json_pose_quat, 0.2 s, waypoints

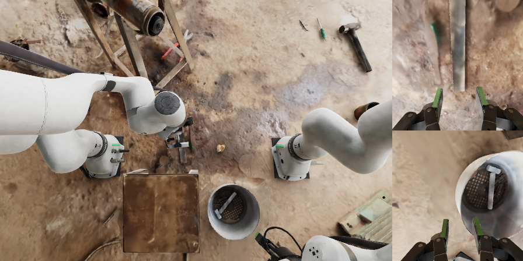R -360 -252 176, 11 15 -98, 63 75 19, 41. L 92 88 118, 4 1 -100, -16 99 0, 55. Camera -94 -1 917, 20 1 -98, 1 -100 -1
{"right": {"position": [-0.360, -0.252, 0.176], "rotation": [0.026, 0.340, 0.936, 0.090], "gripper": 0.041}, "left": {"position": [0.092, 0.088, 0.118], "rotation": [0.022, -0.079, 0.997, 0.004], "gripper": 0.055}}

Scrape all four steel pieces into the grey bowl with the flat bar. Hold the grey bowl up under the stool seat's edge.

{"right": {"position": [-0.357, -0.254, 0.181], "rotation": [0.032, 0.335, 0.938, 0.089], "gripper": 0.040}, "left": {"position": [0.088, 0.090, 0.119], "rotation": [0.013, -0.071, 0.997, 0.000]}}
